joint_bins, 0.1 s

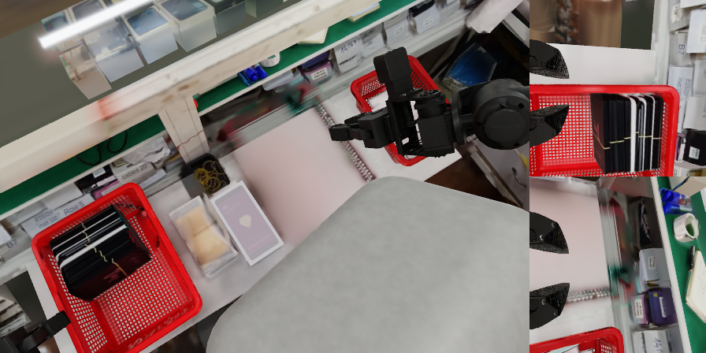R joints -40 -86 71 -131 -107 12 -37, 382 -263 137, 52 18 -83, 3 -98 -19, 38. L joints -68 106 -92 -124 118 40 25, 278 404 137, 26 -14 -95, 8 -98 17, 33. Camera 149 38 889, 26 -13 -96, -45 -89 0

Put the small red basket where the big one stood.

128 122 128 132 127 132 137 105 128 129 129 127 129 129 128 112
